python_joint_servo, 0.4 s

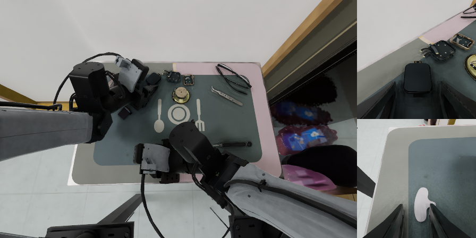R joints 45 101 29 28 -33 -26, 189 91 13, 5 82 -57, 100 -6 -1, 33. L joints -7 115 43 39 31 18, 432 91 18, 65 -60 -47, -67 -74 1, 56. Camera 171 20 453, 30 -5 -95, -5 -100 4
right.servo_j([0.787, 1.755, 0.512, 0.493, -0.575, -0.455])
right.gripper.move(0.033)
left.servo_j([-0.119, 2.006, 0.743, 0.685, 0.541, 0.314])
left.gripper.move(0.056)

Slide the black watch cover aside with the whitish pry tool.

right.servo_j([0.774, 1.744, 0.522, 0.457, -0.567, -0.468])
left.servo_j([-0.122, 2.023, 0.745, 0.700, 0.537, 0.311])
left.gripper.move(0.055)
